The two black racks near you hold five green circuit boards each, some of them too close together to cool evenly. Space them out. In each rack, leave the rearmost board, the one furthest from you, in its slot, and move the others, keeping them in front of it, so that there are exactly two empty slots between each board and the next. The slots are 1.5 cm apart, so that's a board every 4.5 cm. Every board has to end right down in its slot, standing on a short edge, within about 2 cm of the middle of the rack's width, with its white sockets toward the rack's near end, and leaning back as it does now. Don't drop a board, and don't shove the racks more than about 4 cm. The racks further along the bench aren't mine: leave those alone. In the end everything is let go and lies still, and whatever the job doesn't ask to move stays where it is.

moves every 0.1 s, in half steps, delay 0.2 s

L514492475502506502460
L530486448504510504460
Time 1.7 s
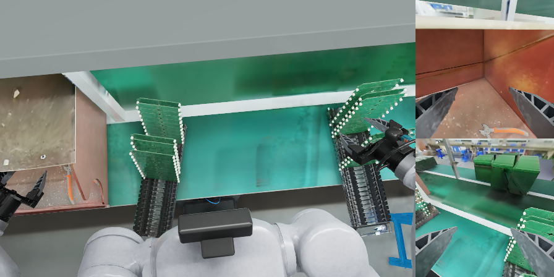C578 R592695300459559569587505548082e599663181 L370725277537529588592500462075e409685177

L521490460502506502460
L525488462502506502463e509470471
L536478453504512504476e511460463
L537484447500512504491
L540476455504512504500
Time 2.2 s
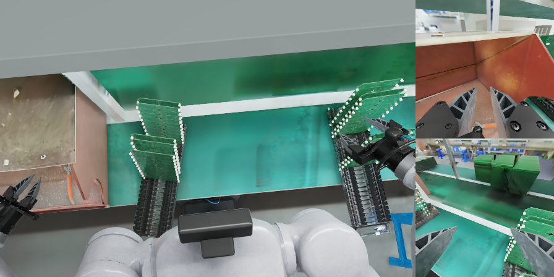C578 R592695300459559569587505548082e599663181 L377722267543528586589504455012e412681172

L546468458506514504500
L543468462504514504500e509450469
L555454471505518506500e509440467
L571446472503524508500
L573434490505524508500
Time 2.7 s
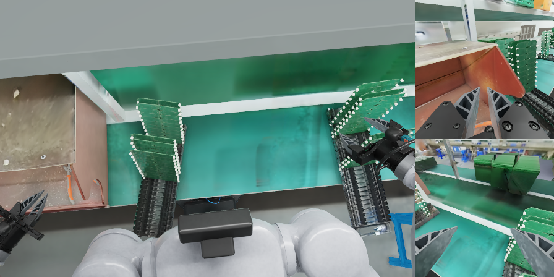C578 R592695300459559569587505548082e599663181 L389713257553527581582509443012e417673165

L570430506505522508500
L568428522507522509500
L564428531507520509500
L557432541505518506500
L550438546505516506500
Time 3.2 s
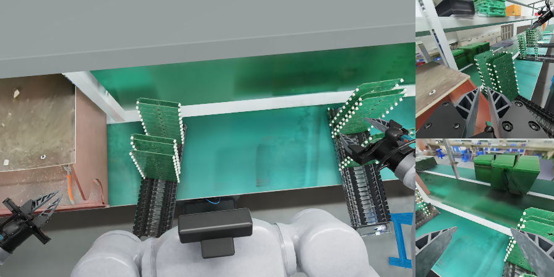C578 R592695300459559569587505548082e599663181 L407696259566527570568518429012e418666161

L530464529504510504500
L511488509e497512506
Le502512502
hold
hold
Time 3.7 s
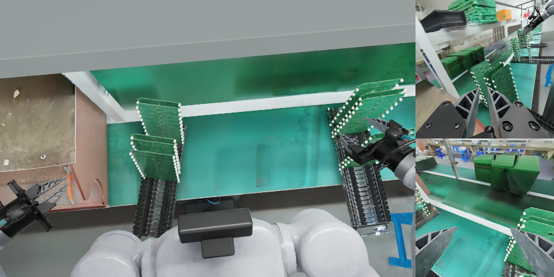C578 R592695300459559569587505548082e599663181 L413688265570527566563521425012e416666162

hold
L504500502e498502502
L511498511502506498500e489502507
L520496522502512496500e476506518
L531490535504516494500e463506529
L543486542507522493500e453506538
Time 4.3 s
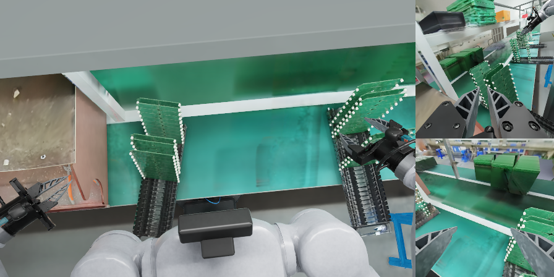C578 R592695300459559569587505548082e599663181 L415687267573526564560521423012e413667165

L556486547507528493500e444504549
L566484552505530492500e439502561
L574480550503534492500e436498573
L582478545503538494500e433490583
L589480540500540498500e434482593
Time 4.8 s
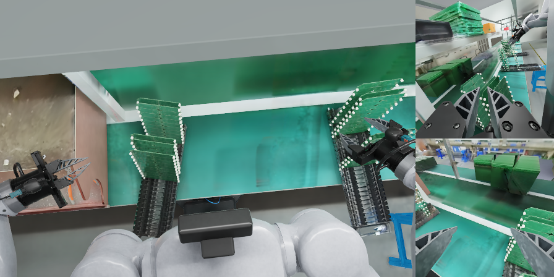C578 R592695300459559569587505548082e599663181 L430683279588517545541521411012e400666178

L591484534498540500500e439472599
L594488526496542504500e445460608
L593494516491542507500e452448610
L588498507489538511500e464436611
L578506501489536517500e477424608
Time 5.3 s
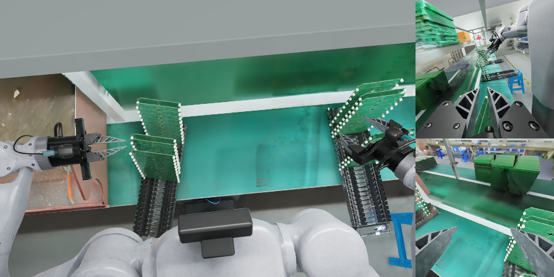C578 R592695300459559569587505548082e599663181 L456680287598519507504517402012e386656205

L571514492486534521500e489416605
L561524487484530525500e503410601
L543528488486524529500e516400592
L527530488487520533500e529396581
L513534489489516537500e540396572
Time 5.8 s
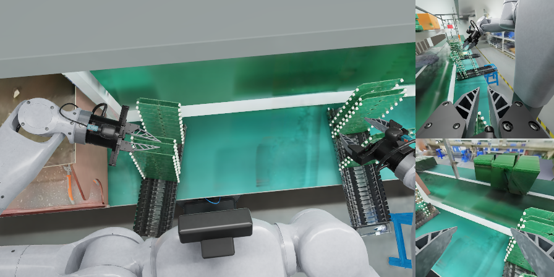C578 R592695300459559569587505548082e599663181 L471684285592535481478504402012e384638228

L501536494489512537500e551398561
L488536497491508537500e558402551
L478534502493504540500e563408537
L469528505495500540500e566416526
L463522509499496536500e567424518
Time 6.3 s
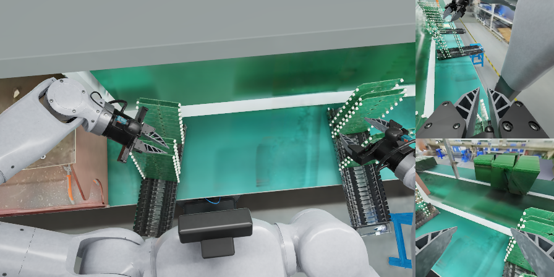C578 R592695300459559569587505548082e599663181 L470693283572561468472484405012e398612243

L459516511499496532500e563432509
L459512509499496530500e560444507
L463508511502494526500e552454502
L469504511502494520500e544464500
L477502506501496514500e532476499
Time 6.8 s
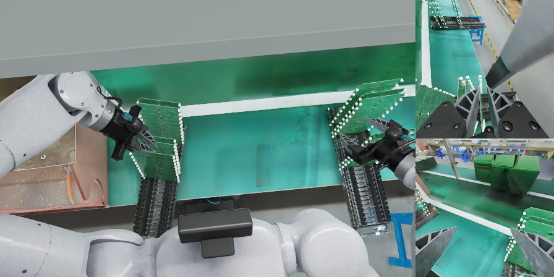C578 R592695300459559569587505548082e599663181 L461697285557577470480478405012e410598246

L486500505501498510500e520486500
L494498503e508494499
hold
hold
hold
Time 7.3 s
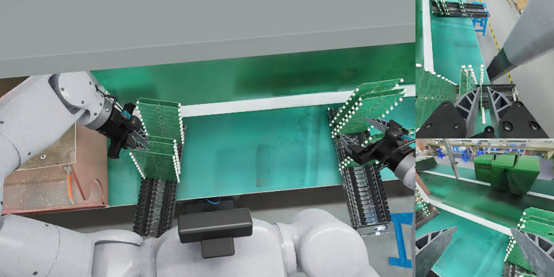C578 R592695300459559569587505548082e599663181 L458697286552581472483477404012e415594246

hold
R502500498e500496498
R511504493497500494500e500486496
R523506484493500485500e499470492
R534508475492500479500e499454490
R543510468488498475500e497438490
R549510462483496468500e499426492
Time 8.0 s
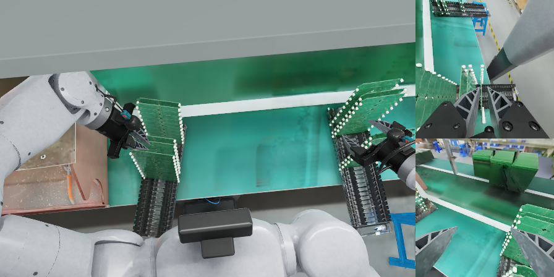C578 R596695298464565567588498548082e599657180 L458697286552581472484477404012e415594246

R554506458481494462500e496414498
R556502457479490460500e494402503
R554498456473486458500e493394513
R554492458470482455500e492390523
R549488464470478455500e489388535
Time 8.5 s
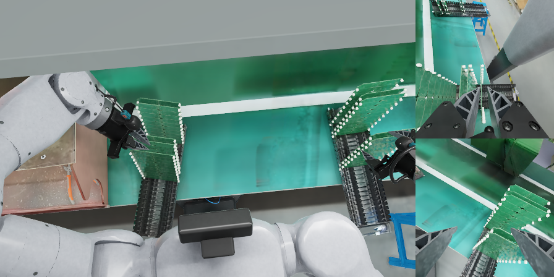C578 R609696288485584553579478557082e598636180 L458697286552581472484477404012e415594246

R543486470468474455500e486388545
R536484475464468455500e483390559
R527484484463464459500e482396571
R519488492461462463500e481406581
R512492497461462465500e481416587
